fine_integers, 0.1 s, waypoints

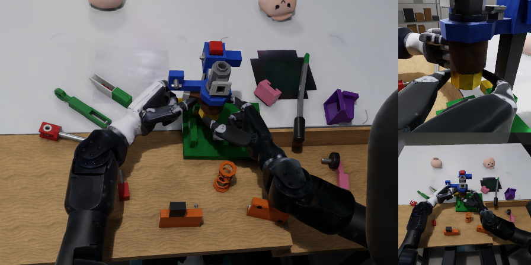R 516 31 120, 40 91 -7, 92 -40 1, 39, tips -3 91 170, -5 148 186, -16 93 120, -33 96 122, -55 97 120. L 527 66 155, -14 -95 27, 99 -15 -2, 17, tips 0 115 157, 0 156 167, 8 104 106, 27 105 107, 46 109 110. Camera 3 195 849, 53 -16 -83, -9 -99 13
51556,3140,12033,-15684,-10340,-14659,3900,-319,9099,16956,-477,14806,18611,-1550,9309,11996,-3332,9556,12216,-5475,9665,11958,52692,6591,15488,10883,9565,-14629,1664,9,11489,15665,-8,15564,16726,837,10370,10617,2707,10480,10686,4570,10907,10954

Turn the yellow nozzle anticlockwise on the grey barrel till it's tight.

51944,2477,11928,-14654,-11336,-13615,0,-318,9097,16956,-477,14806,18611,-1550,9309,11995,-3332,9556,12216,-5475,9666,11957,52604,6252,15551,10868,9472,-14653,0,-15,11313,15732,-8,15568,16726,837,10370,10616,2707,10480,10686,4570,10907,10954
